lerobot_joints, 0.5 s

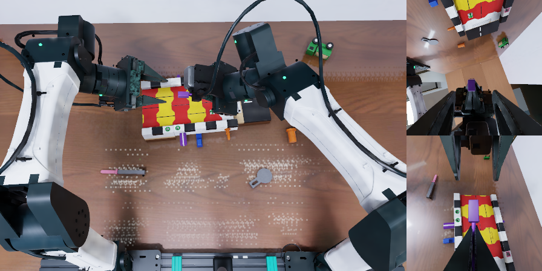R joints 29 103 90 -36 -37 -54, 361 61 237, 18 78 -60, 96 -1 26, 4. L joints 2 104 97 -76 55 -82, 361 134 256, 14 -80 -58, 96 -3 27, 45. Camera 54 30 794, 35 2 -93, 0 -100 -2
{"right_j1.pos": 29.4, "right_j2.pos": 102.5, "right_j3.pos": 89.8, "right_j4.pos": -35.9, "right_j5.pos": -37.3, "right_j6.pos": -53.6, "right_grip.pos": 4, "left_j1.pos": 2.0, "left_j2.pos": 104.1, "left_j3.pos": 97.3, "left_j4.pos": -75.6, "left_j5.pos": 54.9, "left_j6.pos": -81.8, "left_grip.pos": 49}

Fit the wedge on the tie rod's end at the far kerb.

{"right_j1.pos": 29.4, "right_j2.pos": 104.2, "right_j3.pos": 89.7, "right_j4.pos": -35.8, "right_j5.pos": -35.8, "right_j6.pos": -53.3, "right_grip.pos": 0, "left_j1.pos": 1.9, "left_j2.pos": 105.1, "left_j3.pos": 97.6, "left_j4.pos": -76.0, "left_j5.pos": 55.2, "left_j6.pos": -81.3, "left_grip.pos": 50}
